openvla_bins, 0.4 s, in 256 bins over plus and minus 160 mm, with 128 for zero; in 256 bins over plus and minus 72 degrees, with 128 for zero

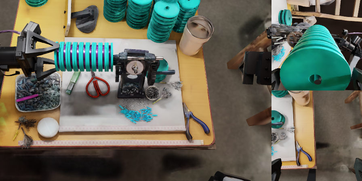R 290 -48 640, -9 -9 99, 99 6 10, 90. L -208 -89 732, 99 -4 14, 11 -43 -90, 90. Camera 838, 11 -37 -92

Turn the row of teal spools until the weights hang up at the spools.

128 128 128 128 128 128 255 128 128 128 128 128 128 255
